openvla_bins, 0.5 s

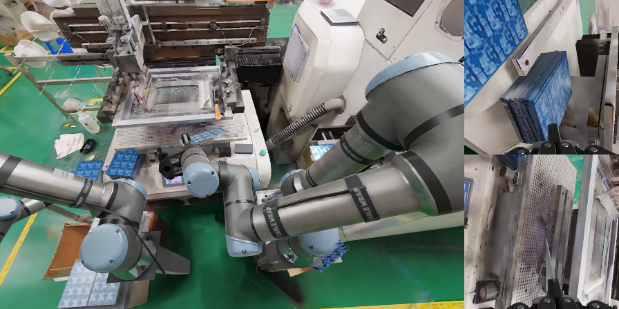R -167 -35 693, -32 -31 89, -20 -90 -39, 2. L -726 128 905, 45 -39 80, 24 -81 -53, 0. Camera 998, 2 -56 -83

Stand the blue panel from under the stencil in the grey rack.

164 126 69 74 146 115 0 128 128 128 128 128 128 0
